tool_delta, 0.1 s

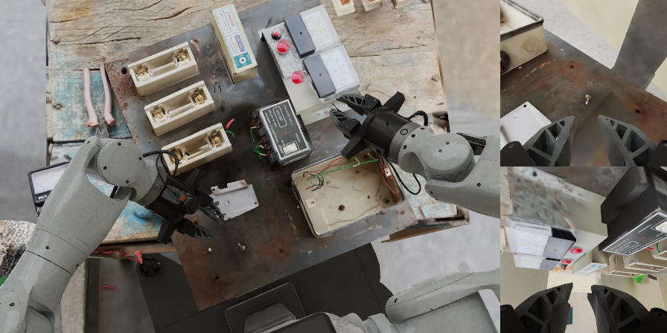R 160 1040 307, -59 58 56, -70 -2 -71, 20. L -67 1139 88, 66 64 -40, -45 -9 -89, 21. Camera 1218, 0 98 18, 100 0 0

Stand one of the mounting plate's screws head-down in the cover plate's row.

R498453486500499501501 L500503541497499516498
